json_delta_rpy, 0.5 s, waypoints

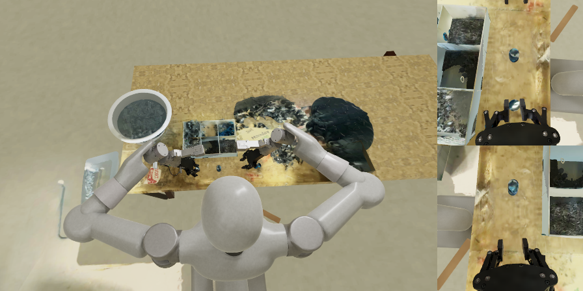R 377 -91 59, -6 56 -83, 99 11 0, 33. L 364 134 59, 8 -56 -83, -99 -14 0, 19. Camera -95 45 1158, 46 -2 -89, -5 -100 -1

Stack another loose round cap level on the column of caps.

{"right": {"position": {"x": 3.2, "y": -38.6, "z": -4.7}, "rotation": {"roll": 0.1, "pitch": 0.0, "yaw": 1.8}}, "left": {"position": {"x": 2.6, "y": -34.8, "z": 7.2}, "rotation": {"roll": -0.1, "pitch": -0.3, "yaw": 0.0}, "grip": 0.14}}
